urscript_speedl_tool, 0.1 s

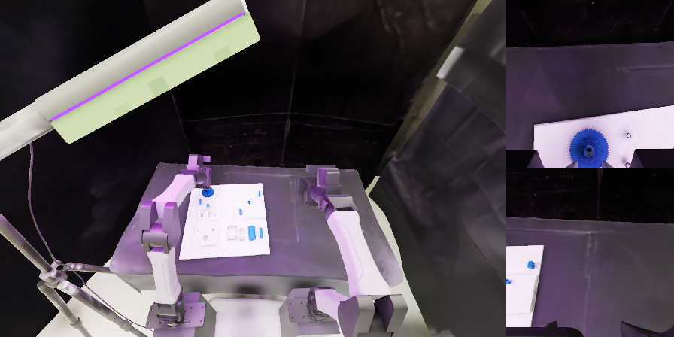R 231 657 445, -2 66 75, 100 1 2, 74. L -230 801 608, 4 77 63, 100 0 -7, 28. Camera 882, 1 74 68, 100 -1 0

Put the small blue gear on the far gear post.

speedl(in_tool([0.000, 0.000, 0.000, 0.00, 0.00, 0.00]), a=5) # right
rq_move(1) # right
speedl(in_tool([0.002, -0.005, 0.023, 0.01, 0.02, 0.00]), a=5) # left
rq_move(160) # left
